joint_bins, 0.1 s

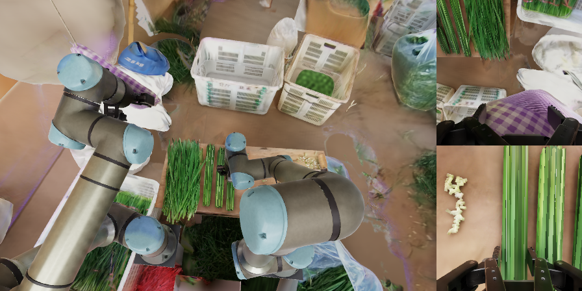R joints 105 -86 139 -143 -91 13, 321 -33 20, 0 0 -100, -3 100 0, 41. L joints 73 -127 112 -104 -82 -15, 375 313 438, 51 0 -86, -1 100 0, 88. Camera -127 2 1028, 52 3 -85, 8 -100 1

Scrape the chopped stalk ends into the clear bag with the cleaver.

128 127 128 129 128 128 121 128 128 128 128 128 128 255
